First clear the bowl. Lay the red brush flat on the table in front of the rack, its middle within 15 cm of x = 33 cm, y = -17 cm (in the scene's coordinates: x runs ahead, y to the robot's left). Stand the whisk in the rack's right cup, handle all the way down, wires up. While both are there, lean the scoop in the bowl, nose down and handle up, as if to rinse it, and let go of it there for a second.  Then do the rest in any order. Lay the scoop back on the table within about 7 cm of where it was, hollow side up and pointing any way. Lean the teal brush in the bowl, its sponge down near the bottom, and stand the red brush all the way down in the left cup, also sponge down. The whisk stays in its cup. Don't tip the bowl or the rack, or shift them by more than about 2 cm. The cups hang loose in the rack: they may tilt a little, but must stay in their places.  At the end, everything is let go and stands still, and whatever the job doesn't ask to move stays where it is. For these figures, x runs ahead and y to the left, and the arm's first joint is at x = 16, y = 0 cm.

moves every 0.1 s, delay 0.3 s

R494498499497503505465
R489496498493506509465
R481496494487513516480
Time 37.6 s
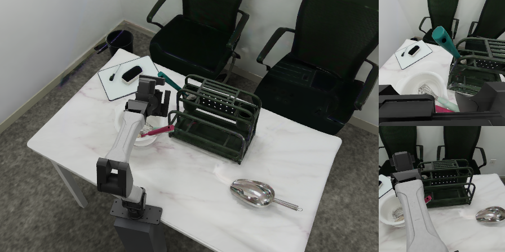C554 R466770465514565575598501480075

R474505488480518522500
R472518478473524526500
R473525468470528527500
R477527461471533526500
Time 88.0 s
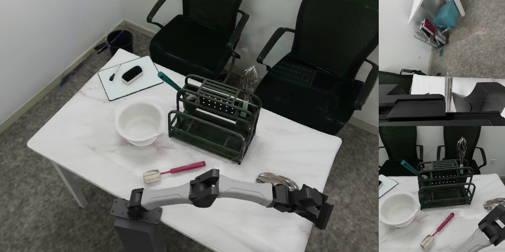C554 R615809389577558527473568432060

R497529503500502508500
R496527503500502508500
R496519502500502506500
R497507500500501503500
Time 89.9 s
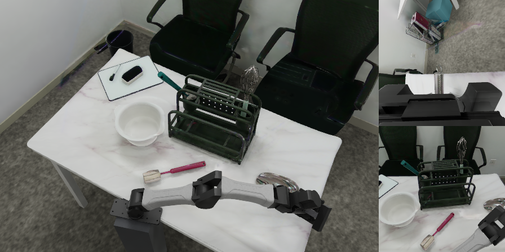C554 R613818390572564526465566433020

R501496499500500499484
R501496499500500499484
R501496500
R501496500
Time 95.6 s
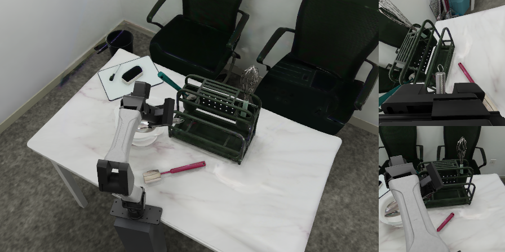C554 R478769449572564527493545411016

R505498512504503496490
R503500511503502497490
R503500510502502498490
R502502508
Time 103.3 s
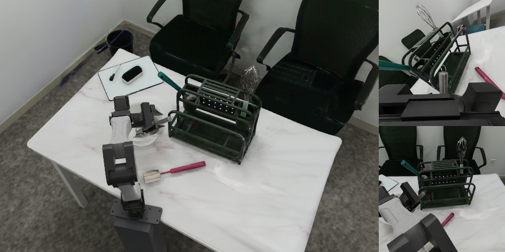C554 R471786463588532536519546413031

R500501500500500500484
R500501500500500500484
hold
hold
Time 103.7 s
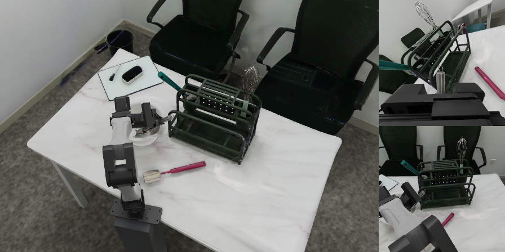C554 R471787463587532536519546413016

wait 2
R498493500
R496484501
R495474500500501502490
R496465500502502503490
R503454497504504509490
R509450491504506515490
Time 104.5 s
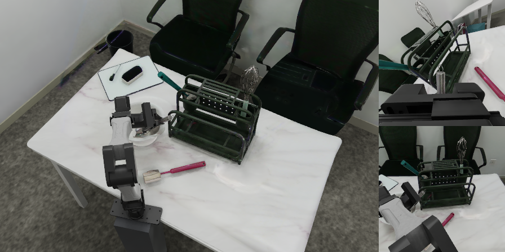C554 R471785462587534536519544412016

R517451482500507522490
R521454475497508528490
R522467467491506532490
R520480462486504534490
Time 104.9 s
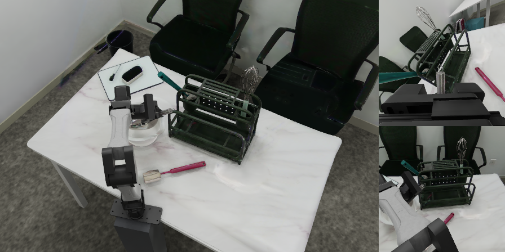C554 R473771463583543534509550414016

R523498458482501536490
R525509454481498538490
R529514451487497537490
R529511453494496534490
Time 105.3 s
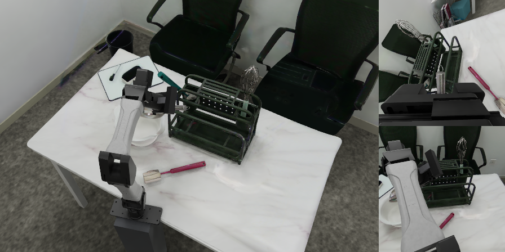C554 R489757452567571522480546413016

R529511457502495529490
R531510463507494526490
R535513469510492522490
R541515475511490519490
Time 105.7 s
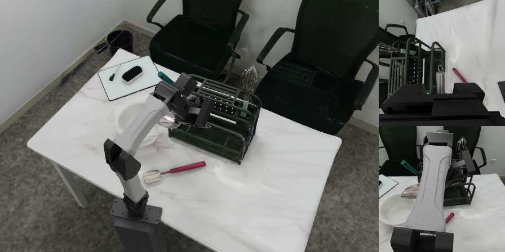C554 R504759436546588513462533414016

R545520480511487515490
R548523483511484512490
R551526483510483508490
R553528481510483505490
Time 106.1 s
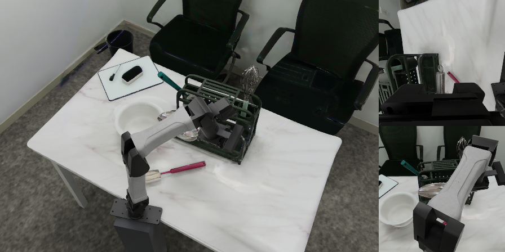C554 R521765424529593521454533417016

R554529479510484500490
R556530477510485497490
R559531478510488491490
R565531479510490487490
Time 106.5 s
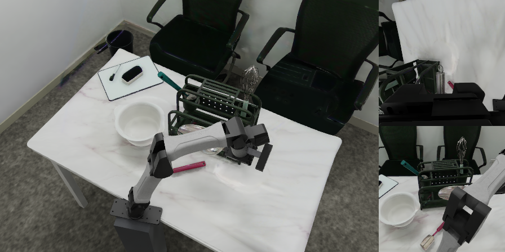C554 R541775415520592533462538416016

R568532480509494483490
R575531481509497480490
R576532482508500478490
R578532482508501476490
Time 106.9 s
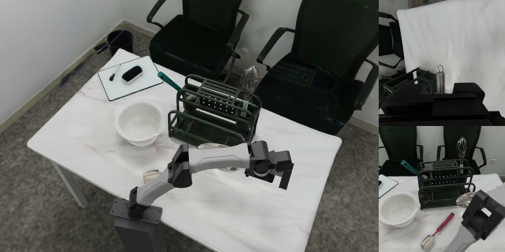C554 R560787406524587542471548417016

R570531485507502477490
R562530488506502479490
R546527493504501484490
R532528498503501489490
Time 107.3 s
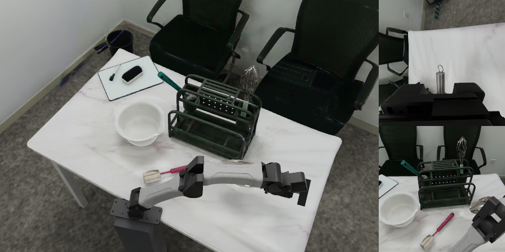C554 R583799398543576548481560422016

R519523501503500495490
R512517502502500498490
R509510502
R507507502
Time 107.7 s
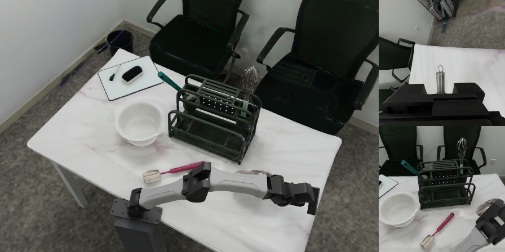C554 R591805397551570549488563423016

R506506502
R505507502
R504506501
R503503501
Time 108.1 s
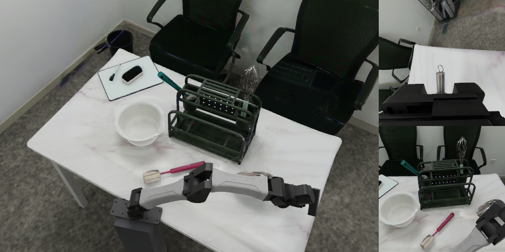C554 R592806397552569550489563424016

R502498501
R502495501
R501495501
R501496501
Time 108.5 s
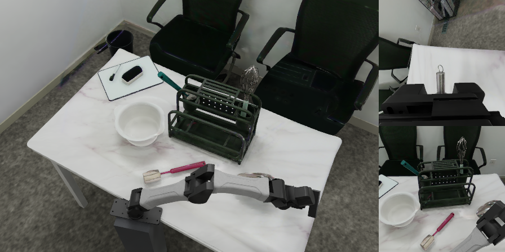C554 R592809397551570550488564424016

R500498501
hold
hold
hold
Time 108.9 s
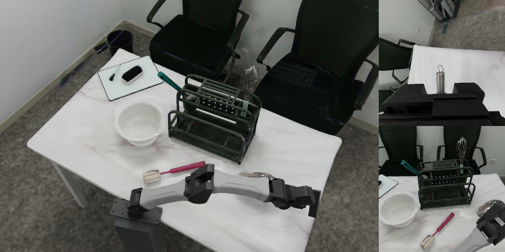C554 R593808397552569550488564424016

R499508500
R499516500
R499522500
R497527500
R497519500
R499511500
R499507500
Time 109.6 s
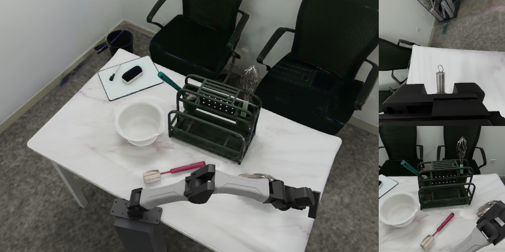C554 R593812397552569550488564424016

R498506500
R496506500500500501540
R496507500500500502540
R496506500500500502540
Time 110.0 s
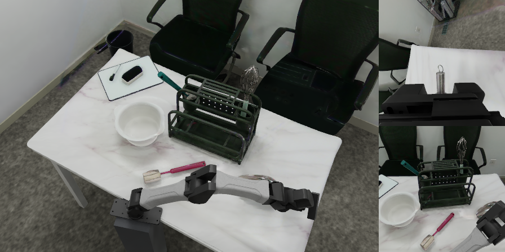C554 R594813397553568550489564424016

R497503499500500501518
R497503499
R498502499
R500498499
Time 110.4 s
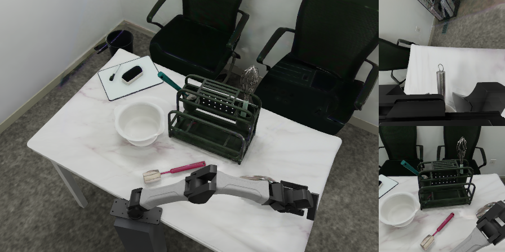C554 R593814397553568551488565425061

R501496499
R501496499
R501497499
R501497499
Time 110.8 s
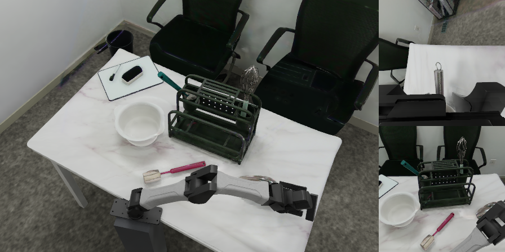C554 R593816397552569551487565425060

R501497499
R501497499
R501497499
R501497499
R501497499
R501497499
R501497499
R501497499
R501497499
R494488492
R486478486
R480465481499498497500
R474455480500495495500
R470448490503488491500
R466447500505482490500
R459455516510478492495
R455462526514475495495
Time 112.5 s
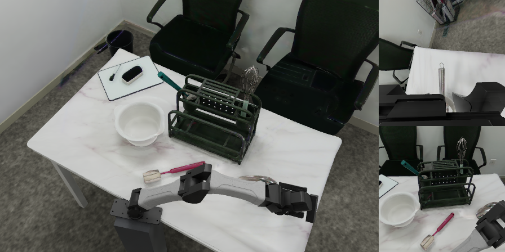C554 R590801390558564551494565424060

R444469540521473500495
R437471549526471504500
R428472555530470508500
R425469558531471508500
